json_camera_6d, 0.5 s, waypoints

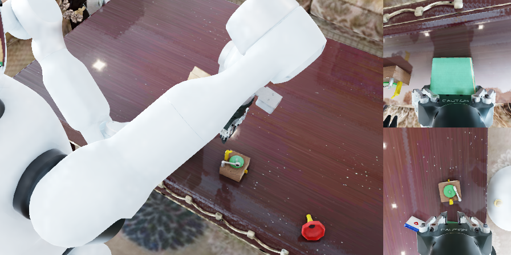R 93 29 1180, -10 56 82, -60 63 -50, 24. L -27 19 1282, 57 -10 82, -72 -53 44, 89. Camera 1064, 0 -63 -78
{"right": {"position": [0.093, 0.029, 1.180], "rotation": [0.797, 0.540, -0.270, -0.595, 0.630, -0.498], "gripper": 0.024}, "left": {"position": [-0.027, 0.019, 1.282], "rotation": [-0.394, 0.839, 0.376, -0.723, -0.535, 0.437], "gripper": 0.089}}

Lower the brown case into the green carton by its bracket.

{"right": {"position": [0.102, 0.044, 1.190], "rotation": [0.848, 0.476, -0.232, -0.521, 0.669, -0.531], "gripper": 0.024}, "left": {"position": [-0.027, 0.019, 1.281], "rotation": [-0.396, 0.839, 0.374, -0.724, -0.535, 0.435], "gripper": 0.048}}
